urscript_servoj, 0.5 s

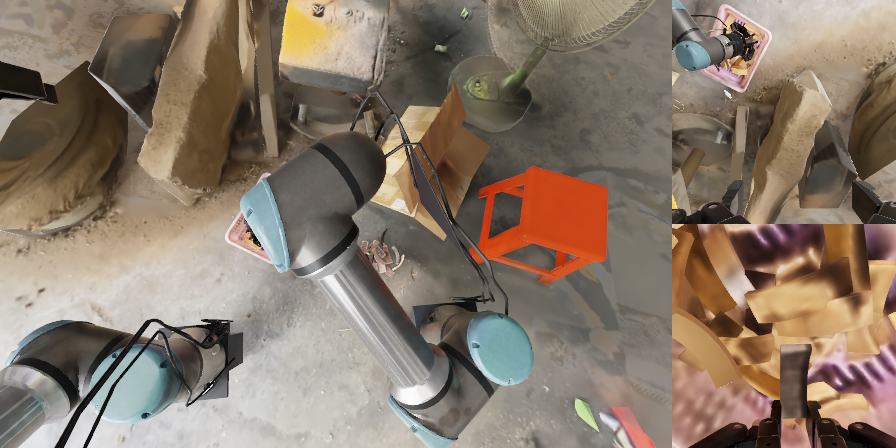R joints 126 -28 106 -183 -72 -72, 367 228 -434, 0 39 -92, -94 -33 -14, 23. L joints 73 -126 111 -103 -82 -15, 375 366 239, 50 -2 -87, 0 100 -2, 88. Camera 80 -1 566, 29 -7 -96, -9 -100 4
servoj([2.2004, -0.4819, 1.8588, -3.1930, -1.2561, -1.2625]) # right
rq_move(188) # right
servoj([1.2716, -2.2053, 1.9364, -1.8043, -1.4362, -0.2640]) # left
rq_move(0) # left

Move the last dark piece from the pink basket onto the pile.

servoj([2.1946, -0.5313, 1.8890, -3.1722, -1.2551, -1.2678]) # right
rq_move(255) # right
